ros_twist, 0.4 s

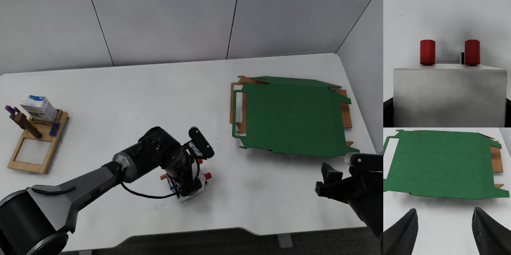R 195 -322 263, 76 -5 -64, -7 -100 0, 49. L 258 -9 97, 7 -19 -98, -91 -42 2, 84. Camera 12 -15 845, 45 -2 -89, -5 -100 0

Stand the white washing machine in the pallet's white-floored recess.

right_twist: {linear: {x: -0.001, y: 0.000, z: 0.000}, angular: {x: 0.00, y: 0.00, z: 0.00}}
right_gripper: {position: 0.050}
left_twist: {linear: {x: 0.001, y: -0.001, z: 0.015}, angular: {x: 0.00, y: 0.01, z: 0.00}}
left_gripper: {position: 0.043}
